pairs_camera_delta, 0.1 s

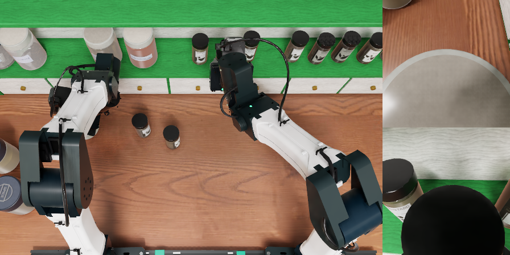R 85 -173 831, -11 -65 75, 99 -12 4, 43. L -314 -31 874, -66 22 72, 7 -93 35, 80. Camera 906, 0 -36 -93

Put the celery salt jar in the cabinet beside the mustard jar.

R: position x=+14 y=-34 z=+15 rotation rx=+1.5 ry=+1.6 rz=+3.5 grip=-11 | L: position x=-5 y=+9 z=+9 rotation rx=-1.8 ry=-3.2 rz=+0.1 grip=-8
